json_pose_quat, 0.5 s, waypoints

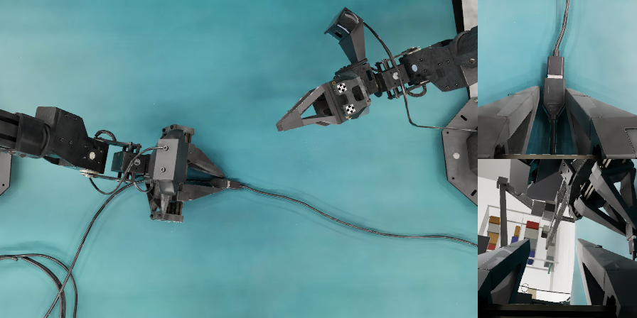R 32 -89 129, -38 93 -5, 23 5 -97, 36. L -39 27 13, -11 -82 -56, -99 12 1, 16. Camera -152 -5 779, 20 -1 -98, -2 -100 1
{"right": {"position": [0.032, -0.089, 0.129], "rotation": [0.689, -0.689, -0.221, 0.052], "gripper": 0.036}, "left": {"position": [-0.039, 0.027, 0.013], "rotation": [0.354, 0.586, -0.661, 0.309], "gripper": 0.016}}

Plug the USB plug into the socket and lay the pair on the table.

{"right": {"position": [0.031, -0.091, 0.131], "rotation": [0.690, -0.687, -0.223, 0.049]}, "left": {"position": [-0.035, 0.025, 0.011], "rotation": [0.357, 0.587, -0.656, 0.313], "gripper": 0.000}}
